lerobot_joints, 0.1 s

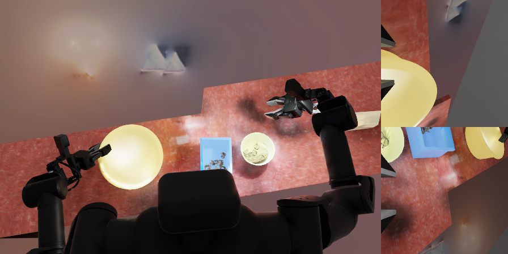R joints -15 -44 9 -83 -3 15 79, 451 -307 156, 15 71 -69, 96 -28 -8, 44. L joints 21 33 18 -96 40 41 -46, 352 341 72, 59 -64 -49, -31 -74 60, 43. Camera 8 9 1280, 32 -1 -95, -4 -100 -1
{"right_j1.pos": -14.9, "right_j2.pos": -43.7, "right_j3.pos": 9.1, "right_j4.pos": -83.1, "right_j5.pos": -3.5, "right_j6.pos": 15.1, "right_j7.pos": 79.2, "right_grip.pos": 41, "left_j1.pos": 20.6, "left_j2.pos": 32.7, "left_j3.pos": 18.3, "left_j4.pos": -96.4, "left_j5.pos": 40.2, "left_j6.pos": 40.7, "left_j7.pos": -45.7, "left_grip.pos": 41}

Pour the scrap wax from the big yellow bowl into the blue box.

{"right_j1.pos": -14.9, "right_j2.pos": -43.7, "right_j3.pos": 9.1, "right_j4.pos": -83.1, "right_j5.pos": -3.5, "right_j6.pos": 15.1, "right_j7.pos": 79.2, "right_grip.pos": 42, "left_j1.pos": 23.8, "left_j2.pos": 34.9, "left_j3.pos": 23.1, "left_j4.pos": -99.5, "left_j5.pos": 42.7, "left_j6.pos": 43.4, "left_j7.pos": -47.0, "left_grip.pos": 42}
